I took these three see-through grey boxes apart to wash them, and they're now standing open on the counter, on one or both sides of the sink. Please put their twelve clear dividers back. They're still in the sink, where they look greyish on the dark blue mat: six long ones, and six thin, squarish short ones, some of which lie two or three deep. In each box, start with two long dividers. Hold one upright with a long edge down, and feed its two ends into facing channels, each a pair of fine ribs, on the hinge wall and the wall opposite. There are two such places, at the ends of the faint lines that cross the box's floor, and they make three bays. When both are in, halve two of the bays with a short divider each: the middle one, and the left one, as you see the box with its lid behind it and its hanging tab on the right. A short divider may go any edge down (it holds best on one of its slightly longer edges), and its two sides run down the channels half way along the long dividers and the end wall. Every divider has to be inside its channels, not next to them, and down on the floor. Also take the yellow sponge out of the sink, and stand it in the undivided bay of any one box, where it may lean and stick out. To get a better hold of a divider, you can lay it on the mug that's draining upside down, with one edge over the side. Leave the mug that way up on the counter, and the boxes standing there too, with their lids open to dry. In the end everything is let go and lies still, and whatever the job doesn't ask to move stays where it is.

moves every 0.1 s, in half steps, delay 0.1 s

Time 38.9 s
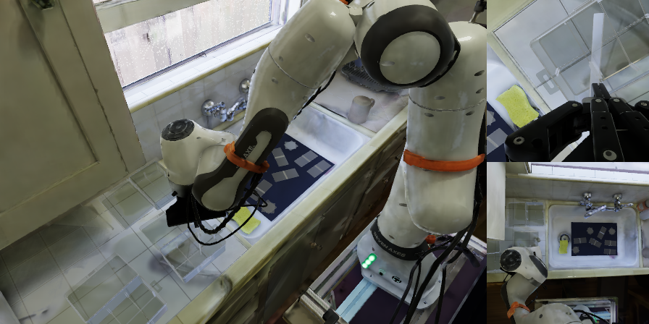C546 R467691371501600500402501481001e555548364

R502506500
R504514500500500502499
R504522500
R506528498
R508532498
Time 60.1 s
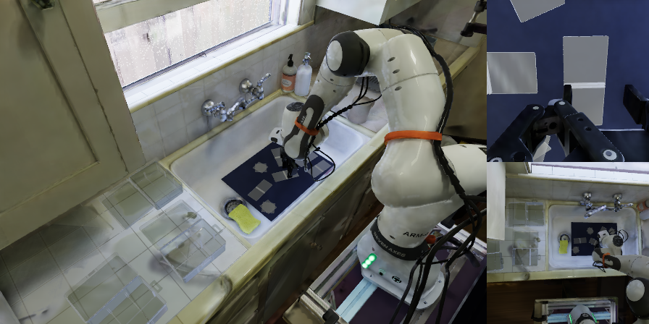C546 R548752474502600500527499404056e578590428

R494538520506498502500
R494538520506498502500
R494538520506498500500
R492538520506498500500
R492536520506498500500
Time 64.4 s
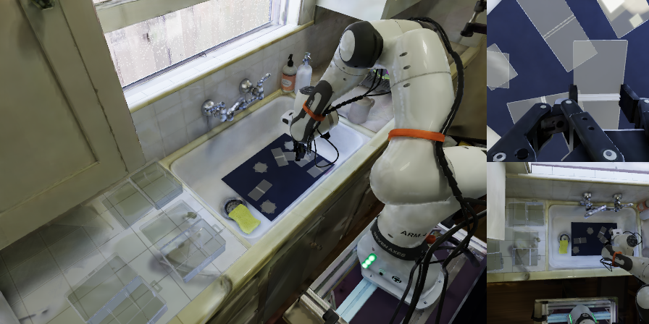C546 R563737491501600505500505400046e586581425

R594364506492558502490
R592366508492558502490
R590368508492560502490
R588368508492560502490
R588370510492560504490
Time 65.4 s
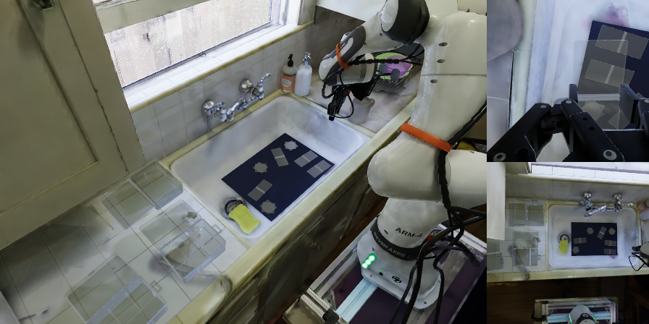C546 R598697508502600503436503423046e600561413

R579418524494550504490
R574434520494544504490
R548454507494532504490
R540464507494528504490
R536474505494526504490
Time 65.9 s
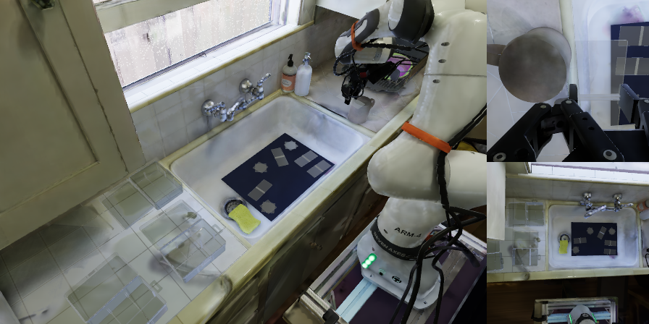C546 R612686515502600503421503439046e603560411

R536478507494526506490
R536480509494524506490
R530484505494520506490
R522494500494516504490
R512502496494512504490
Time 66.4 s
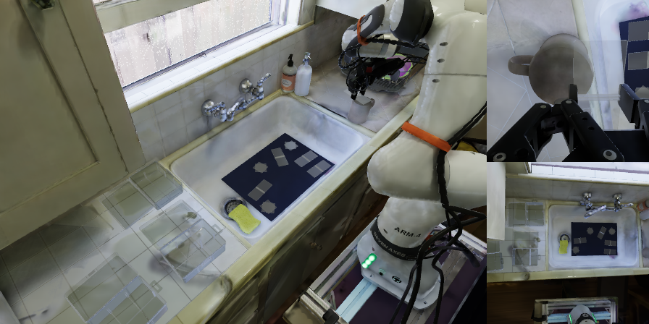C546 R619684518502600503415503447046e604562412

R508508494494510504490
R506508494494508504490
R508508494494508504490
R510506494494508504490
R508502492494508504490
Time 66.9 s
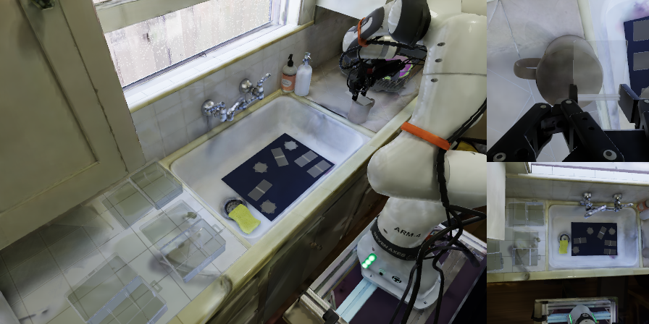C546 R621687520502600502414503449046e605564414

R506498490496508506490
R502494488496506506490
R500490488496506506490
R498488488496506504490
R498490488496506504490
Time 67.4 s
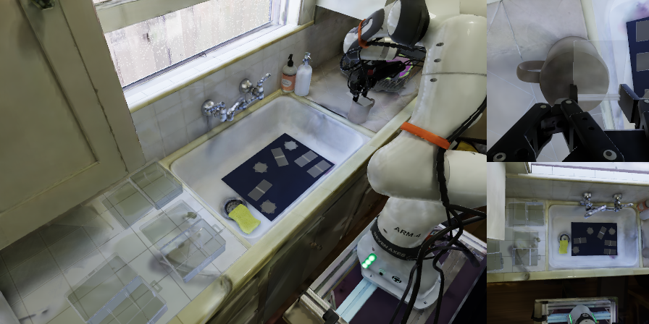C546 R622688520502600502413502450046e605565415

R498490488496504504490
R498490490496504504490
R496492492
R496492494
R496494496
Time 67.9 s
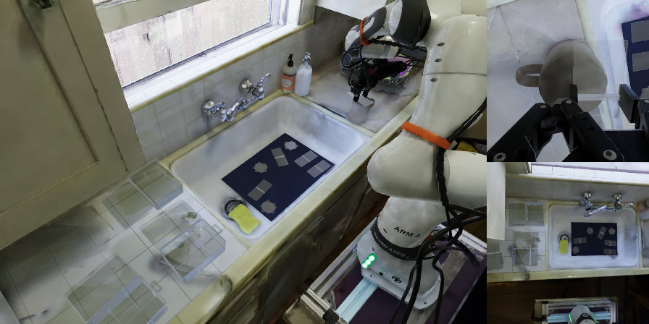C546 R622687519500600499412500452046e606565415

R496496496
R498498496
R500500496
R502500496
R502502496
R502502496
R500502496
R500500496
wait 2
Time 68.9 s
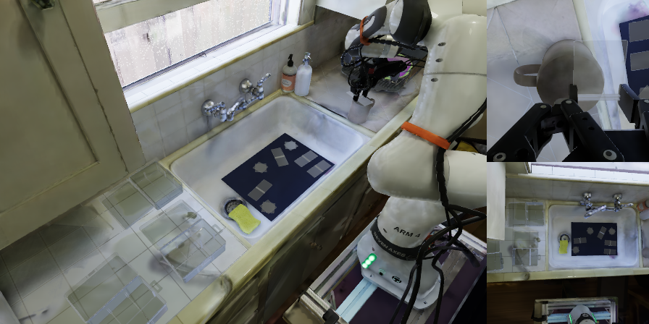C546 R621687519500600499412499452046e606564415

hold
hold
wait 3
R502508502
R504514502
R506518504
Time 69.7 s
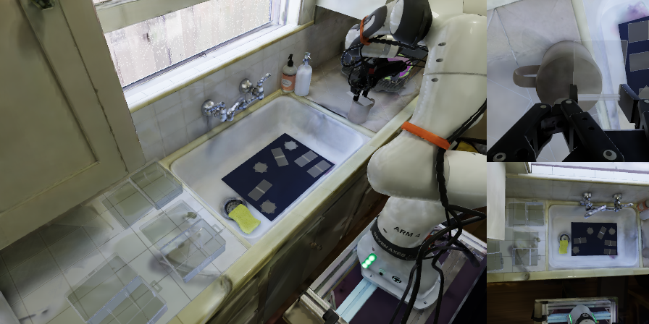C546 R621686518500600499412499452046e606564414

R506524506
R506526508
R506524510
R506522512
R506518514
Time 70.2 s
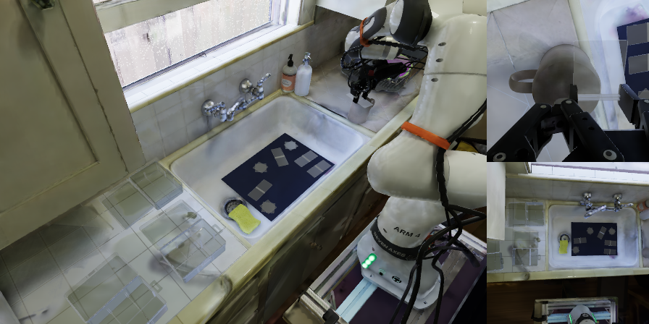C546 R621688517499600498412499452046e606564415

R506516514
R506514512
R506510510
R504504510
R502498510
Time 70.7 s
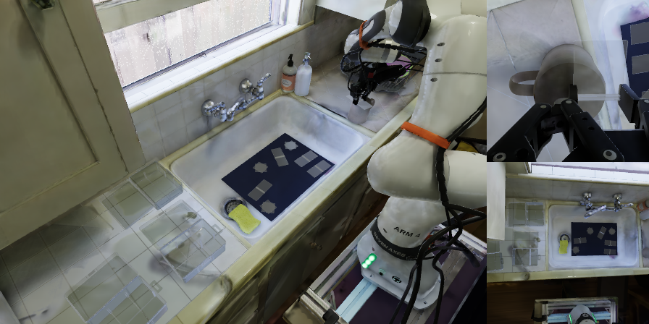C546 R622690518500600499412499452046e606566416

R502498508
R500498504
hold
hold
hold
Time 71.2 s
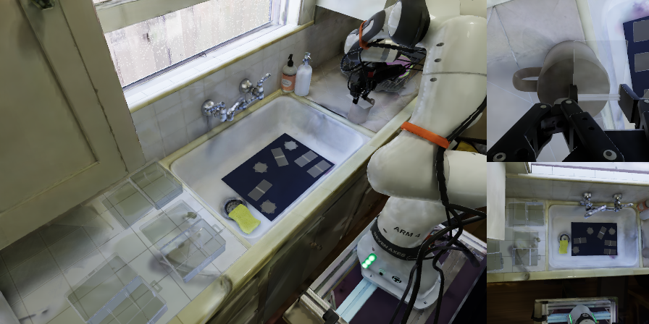C546 R622690519500600500412500452046e606566416

hold
hold
hold
hold
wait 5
R500498500500500500515
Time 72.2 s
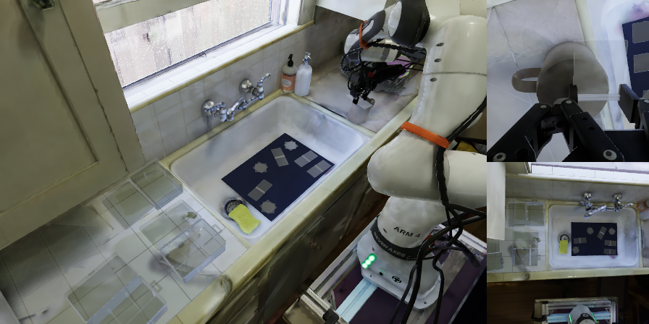C546 R622690519500600499412499452046e606566416

R500498500500500500515
R500500500500500500515
R500500498500500500509
hold
hold
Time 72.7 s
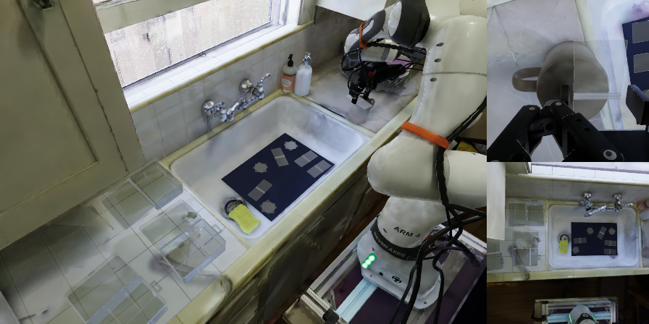C546 R622690519500600499412499452061e606566416

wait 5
R498484498
R498466498
R488450492
R480436488
R468442485506500490500
R462452479510502482500
R457474475517502468500
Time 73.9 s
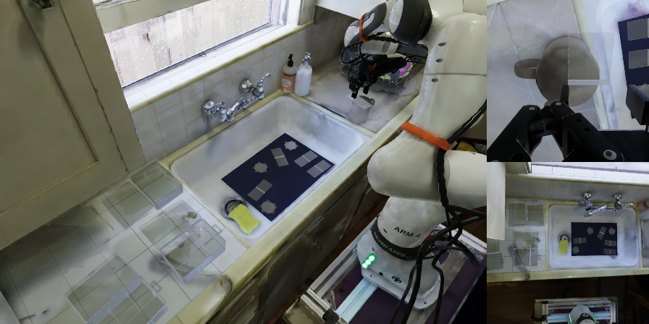C546 R619682519502600501413502450061e603562413

R453492475523504459500
R451502477527504455500
R449506477531504455500
R453504477531504457500
R456502479533504459500
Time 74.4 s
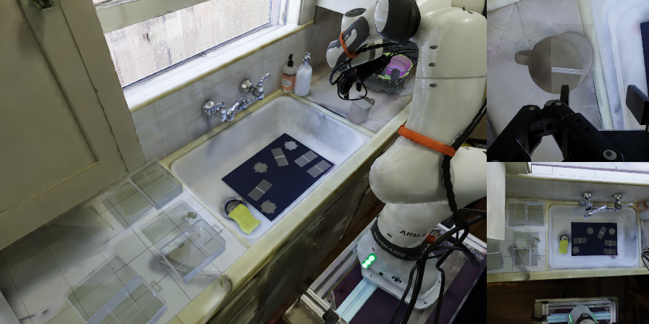C546 R611681517531594514419534452061e591557408

R460502481533502459500
R462504485533502459500
R464508489531502461475
R468516493531500461475
R480524498531502459479
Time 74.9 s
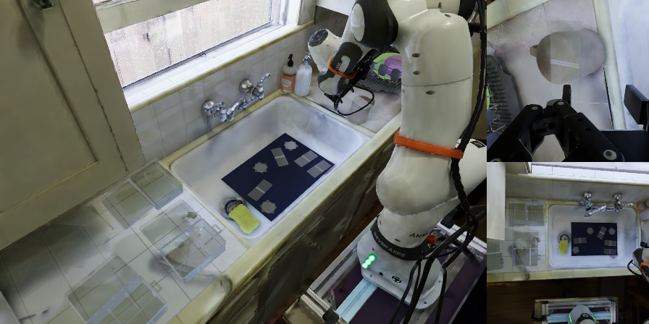C546 R604681514556577529433563461047e577558405

R488528500531502457490
R494532504531502455500
R498534508531500455500
R500534514529498455500
R500532520529498457500
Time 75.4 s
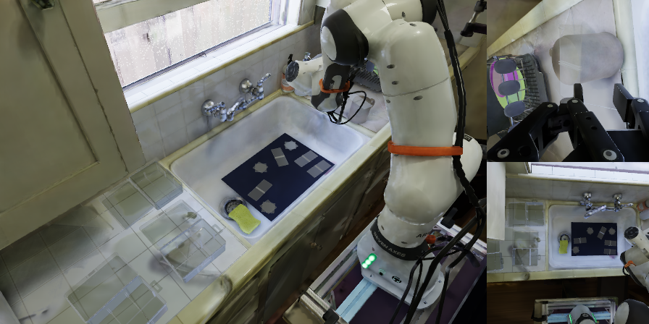C546 R604684512575553539455585473037e563565406

R499528524527498463500
R499526524525496467500
R501520524521496472500
R503516524518496478500
R504514522516496482500
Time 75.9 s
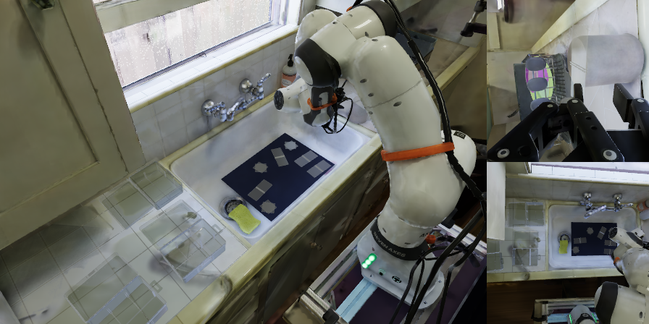C546 R605687513584532544473595483037e553575408

R504514522514496484500
R508514520512496486500
R508516520510496488500
R513516522508496494500
R515516522506496496500
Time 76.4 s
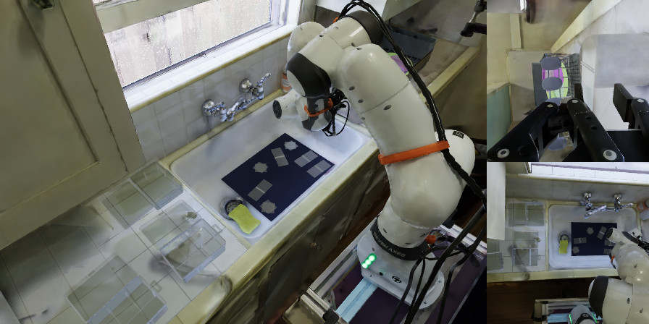C546 R608686516587520545483598489037e549582409

R512516520504496500500
R510518518
R510520516
R510522516502496504500
R514524518502496504500
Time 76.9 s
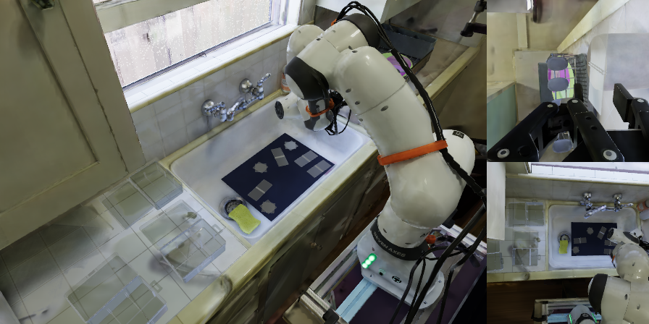C546 R611685517587517545485598490037e549583410

R514526518502496506500
R510528518502496506500
R506528514502496506500
R500530512500494506500
R498530512500494506500
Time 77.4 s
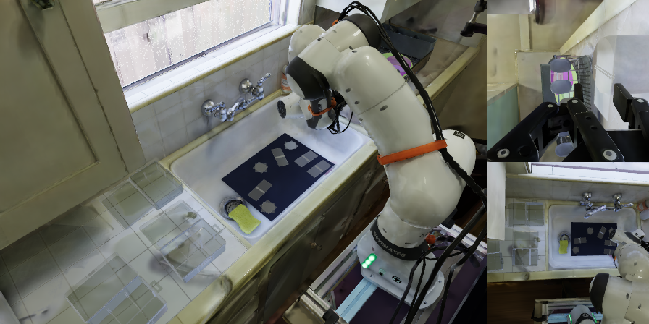C546 R613684519588516545486599491037e549584411

R496530510500494508500
R496530510500496508500
R498528508500496506500
R498520506
R498514504
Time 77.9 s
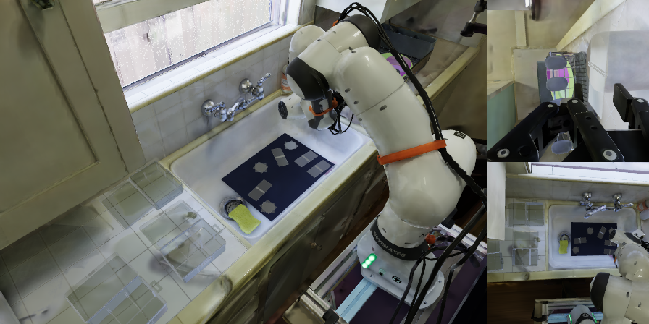C546 R613687520586518547484598490037e550585412

R498506502
hold
hold
R498496498
R500498496
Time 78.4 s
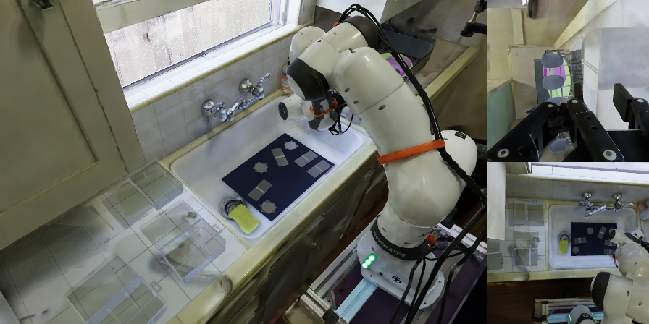C546 R613688520586519548484598490037e550585412

R500498496
R506496498
R510494502
R516494504
R518492506
R520492508
R520492508
R514492508
R508492506
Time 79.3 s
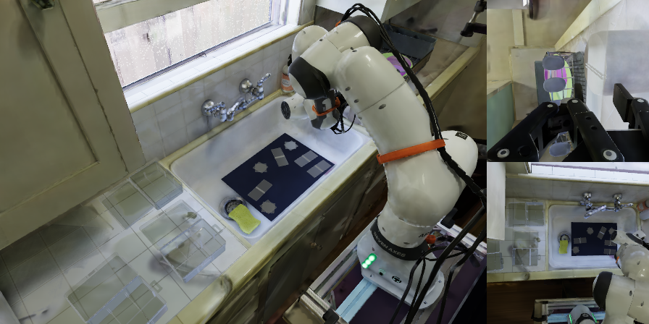C546 R616688521586519547484598490037e552585413

R504494504
R502494502
R502494502
R502494500
R500494500
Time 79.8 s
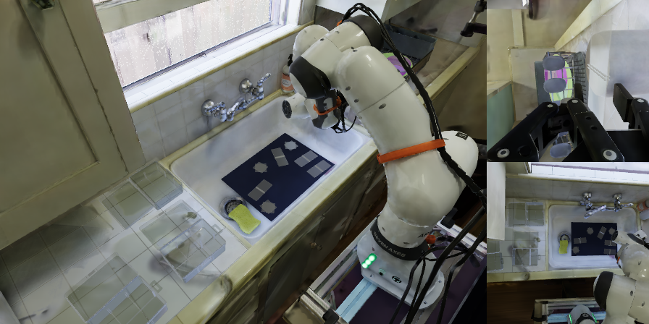C546 R617688522586519547483598491037e552585414

R498496498
R496496498
R496498498
R496498498
hold
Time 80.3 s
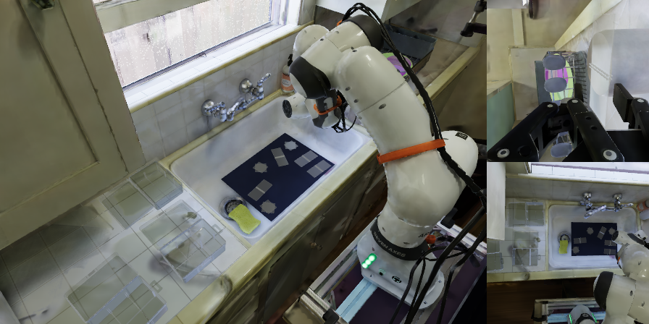C546 R616687522586519548483598491037e552585413

hold
R502500496
R504500496
R502500496500502500463
R502500496500502500463
R502500496500502500467
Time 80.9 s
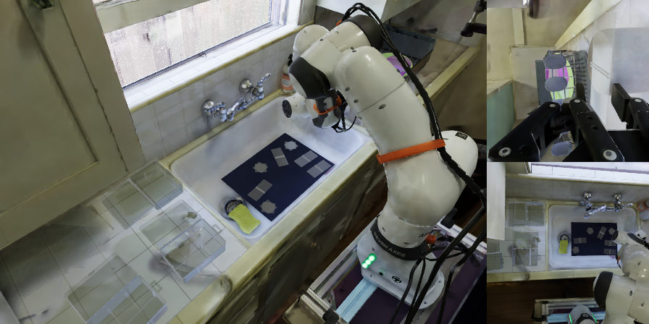C546 R616687522586519548484598491028e552585413

R502500496500502500477
R502500496500502500488
hold
hold
hold
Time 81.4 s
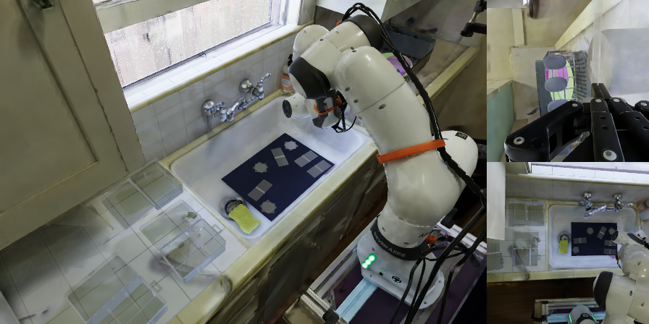C546 R617687522586519547484598491001e552585413

hold
hold
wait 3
R490480490
R480460484498500502499
R463452461496500506499
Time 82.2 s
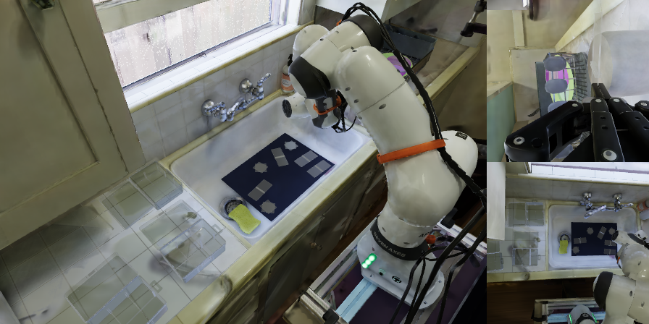C546 R616686521586519547483598491001e552583412

R451450441494502510499
R459462443496502508499
R458474433494502510499
R458486425494502512499
R454492417492504514499
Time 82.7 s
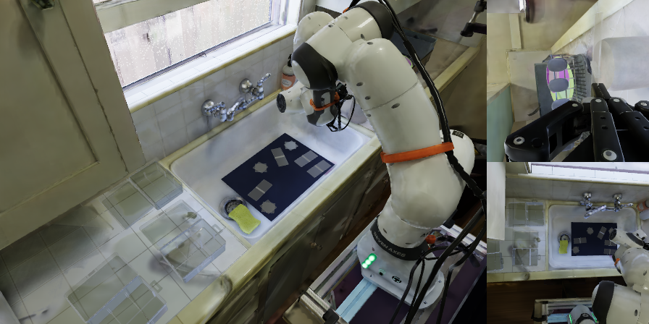C546 R608681512586525545478597488001e552574405

R463492435494502510499
R459490435494502512499
R458490431494504512499
R454490423494504514499
R463490439496502512499
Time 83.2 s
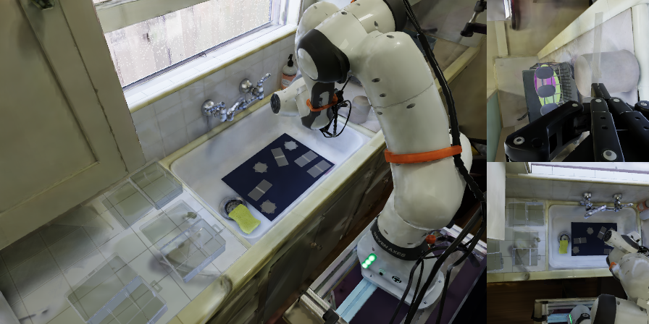C546 R600681499584533542470594485001e553565399

R459488435496502512499
R460488431494504514499
R454488423494504514499
R463486441496504512499
R461486439496502512499
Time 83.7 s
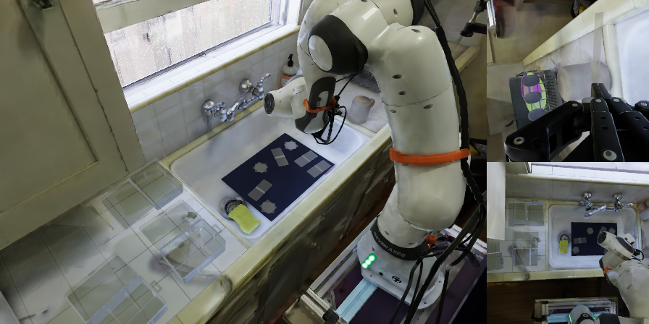C546 R592681486582542539463591481001e556558392

R459486435496504512499
R454488425496504514499
R463488441496504510499
R461486439496502512499
R459486437496504512499
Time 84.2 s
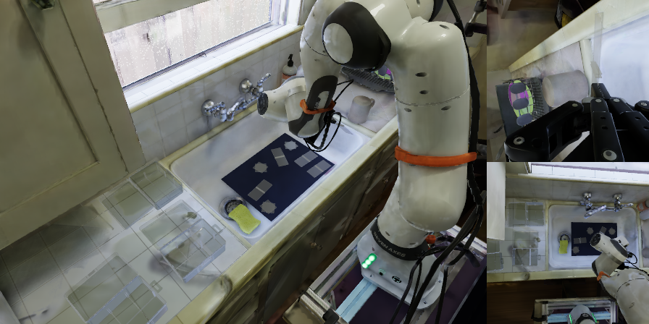C546 R584681474579549536456587479001e560552386

R454488429496504514499
R463486445498504512499
R461486443498502512499
R461486439498504512499
R456488429498504514499
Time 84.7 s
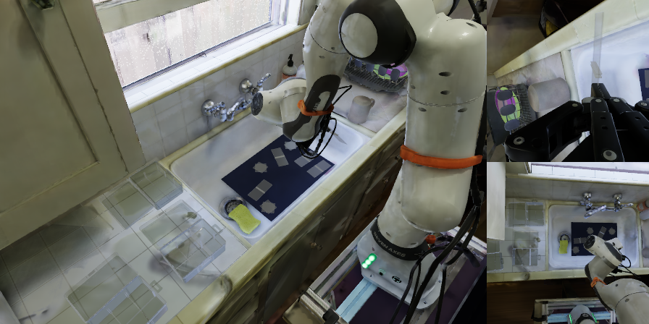C546 R577681463576556533449583476001e564548381

R465486445498504512499
R461486443500504512499
R459486441500506514499
R454488431498506514499
R463488447500506512499
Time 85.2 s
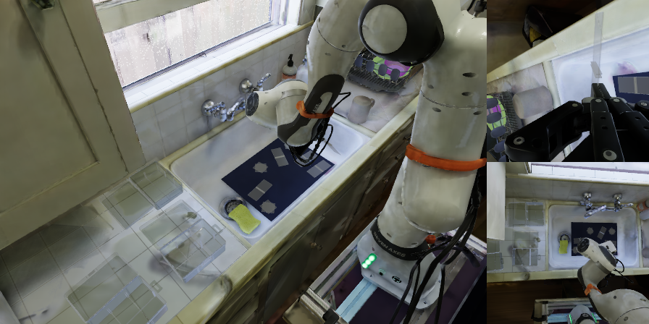C546 R569681451572563529443578474001e569544376

R461488445502506512499
R459488441502506514499
R454490431500508514499
R463488447502506512499
R461488445504508512499
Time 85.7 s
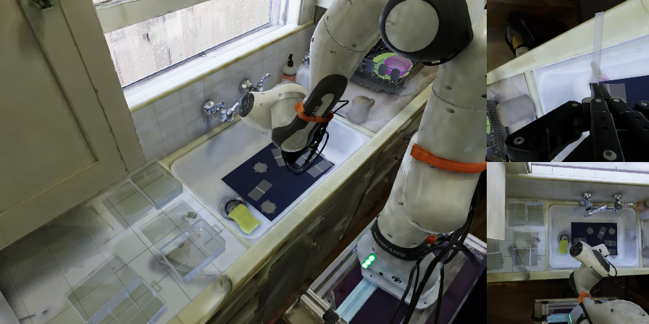C546 R561681438567570525437572471001e573541372

R459488443504508514499
R452490433502510516499
R461490449504508512499
R459490447504508514499
R457492443504508514499
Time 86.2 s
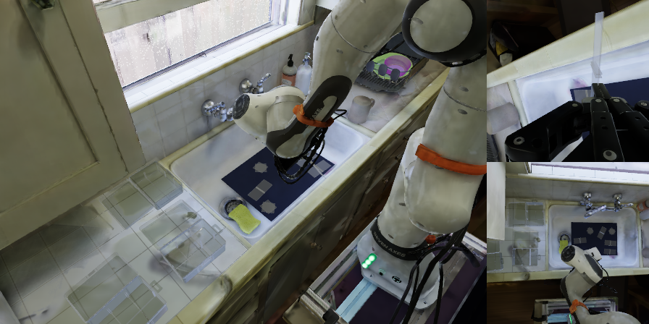C546 R552680425562576522431565470001e577539368

R450492433502510516499
R459494447504508514499
R455494445504508514499
R453494443504510516499
R446496433502510518499
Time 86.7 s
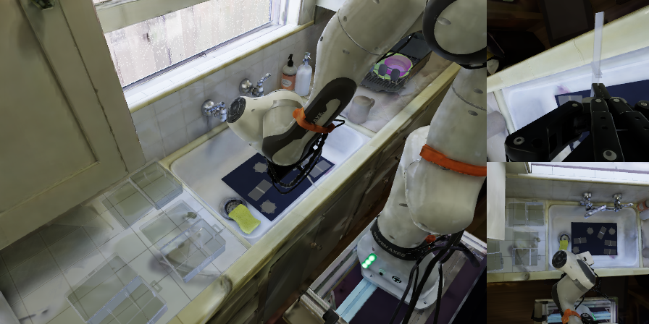C546 R545680413557580518426560470001e580538364

R455496451504510516499
R449498449502510518499
R445500445502510518499
R437500435502510520499
R449500453504508516499
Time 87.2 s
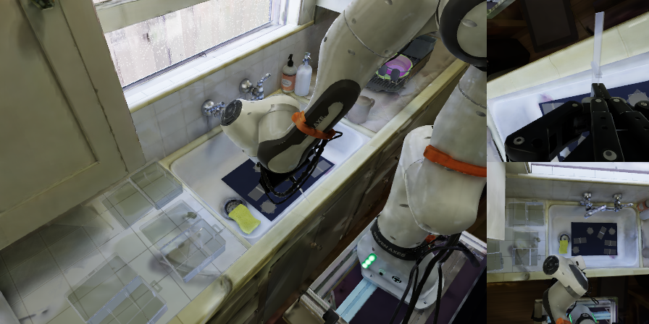C546 R538680402551584515421553470001e582537362

R445500451504510518499
R439502451502510518499
R429502444500512520499
R419502442500512522499
R411500442500512522499
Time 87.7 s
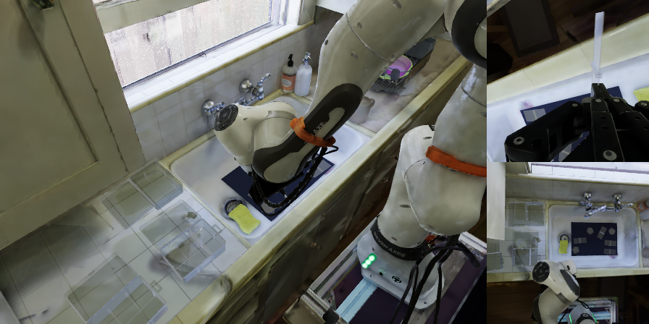C546 R527680389543590511415544470001e583537360

R409500448502512520499
R403500452502512520499
R397502456502512520499
R395506460500512520499
R391512464500512518499
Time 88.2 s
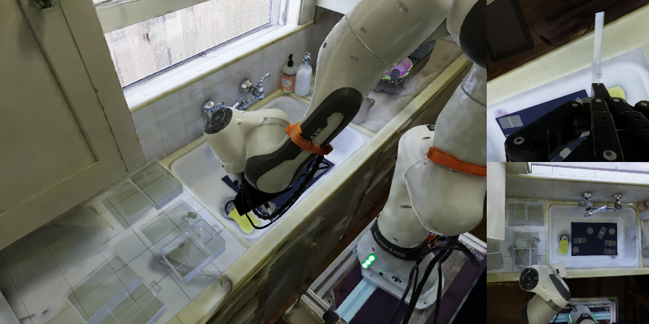C546 R515679378533594509410534471001e582537358

R387516467500512518499
R385518469500514516499
R381520471498514516499
R377520475498514516499
R374520477498512516499
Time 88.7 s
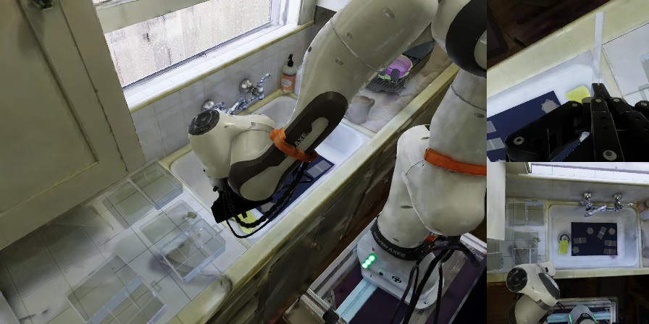C546 R497679370521598505406522473001e575539357

R402520486500512512499
R402520486500512512499
R396522486500512514499
R384520481500512516499
R404520486500512512499
